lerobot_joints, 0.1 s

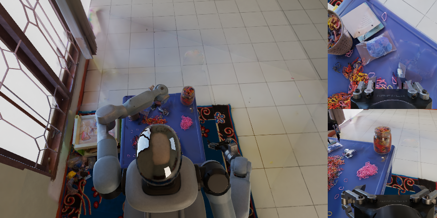R joints -110 77 72 135 17 -33 -38, 299 -342 561, 78 19 -60, 24 -97 0, 104. L joints -17 -79 61 -65 -155 -5 -81, 580 21 469, 18 13 -98, 60 -80 1, 46. Camera -139 -14 1738, 49 -1 -87, -6 -100 -2
{"right_j1.pos": -110.3, "right_j2.pos": 77.1, "right_j3.pos": 72.0, "right_j4.pos": 134.9, "right_j5.pos": 17.2, "right_j6.pos": -33.0, "right_j7.pos": -37.9, "right_grip.pos": 100, "left_j1.pos": -17.2, "left_j2.pos": -79.1, "left_j3.pos": 60.9, "left_j4.pos": -65.4, "left_j5.pos": -154.8, "left_j6.pos": -5.4, "left_j7.pos": -80.7, "left_grip.pos": 45}

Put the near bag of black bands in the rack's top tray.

{"right_j1.pos": -110.3, "right_j2.pos": 77.1, "right_j3.pos": 72.0, "right_j4.pos": 134.9, "right_j5.pos": 17.2, "right_j6.pos": -33.0, "right_j7.pos": -37.9, "right_grip.pos": 100, "left_j1.pos": -14.6, "left_j2.pos": -83.9, "left_j3.pos": 60.0, "left_j4.pos": -59.8, "left_j5.pos": -152.9, "left_j6.pos": -6.2, "left_j7.pos": -80.2, "left_grip.pos": 43}
